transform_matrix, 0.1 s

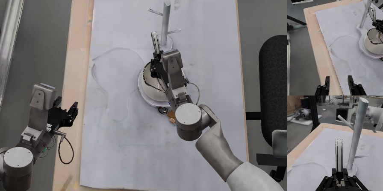R 624 -16 140, 89 31 -34, 33 -94 0, 15. L 445 232 201, 77 -25 -59, -31 -95 0, 39. Camera 114 18 1183, 34 1 -94, 2 -100 0
right matrix: 0.321 0.327 0.889 0.624 0.111 -0.945 0.308 -0.016 0.941 0.000 -0.339 0.140; gripper: 0.015
left matrix: 0.555 -0.314 0.770 0.445 -0.185 -0.949 -0.254 0.232 0.811 -0.002 -0.585 0.201; gripper: 0.039

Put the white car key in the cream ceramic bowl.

right matrix: 0.328 0.326 0.887 0.623 0.114 -0.945 0.305 -0.016 0.938 0.001 -0.347 0.121; gripper: 0.000
left matrix: 0.555 -0.314 0.770 0.445 -0.187 -0.949 -0.253 0.232 0.810 -0.003 -0.586 0.201; gripper: 0.040
